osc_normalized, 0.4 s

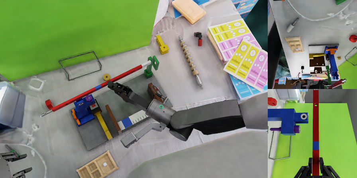R 396 44 202, 77 63 0, 1 -2 100, 16. L 240 337 242, 11 -71 -69, 99 14 1, 32. Camera 117 64 928, 32 -11 -94, -32 -95 0

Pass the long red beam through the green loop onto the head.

[0.003, -0.020, -0.055, 0.021, 0.001, -0.001, 1.00, 0.000, 0.000, 0.000, 0.000, 0.000, 0.000, 0.05]
